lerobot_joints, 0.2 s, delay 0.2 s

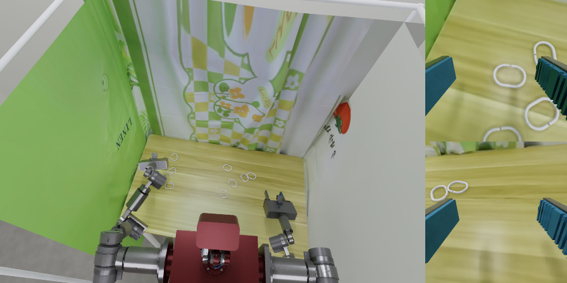R joints 83 -93 65 112 -26 -50 -150, 407 -300 73, 86 8 -51, 2 -99 -12, 74. L joints -110 -83 121 -103 9 86 -41, 562 360 83, 63 10 -77, 17 -99 1, 73. Camera -97 14 1341, 54 3 -84, 7 -100 1
{"right_j1.pos": 83.4, "right_j2.pos": -92.6, "right_j3.pos": 65.0, "right_j4.pos": 111.6, "right_j5.pos": -25.6, "right_j6.pos": -50.1, "right_j7.pos": -149.6, "right_grip.pos": 100, "left_j1.pos": -110.0, "left_j2.pos": -82.5, "left_j3.pos": 121.3, "left_j4.pos": -103.1, "left_j5.pos": 9.0, "left_j6.pos": 86.1, "left_j7.pos": -40.7, "left_grip.pos": 99}

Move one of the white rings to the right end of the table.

{"right_j1.pos": 103.6, "right_j2.pos": -92.6, "right_j3.pos": 56.4, "right_j4.pos": 105.5, "right_j5.pos": -20.6, "right_j6.pos": -69.8, "right_j7.pos": -147.2, "right_grip.pos": 100, "left_j1.pos": -110.0, "left_j2.pos": -82.5, "left_j3.pos": 121.3, "left_j4.pos": -103.1, "left_j5.pos": 9.0, "left_j6.pos": 86.1, "left_j7.pos": -40.7, "left_grip.pos": 99}
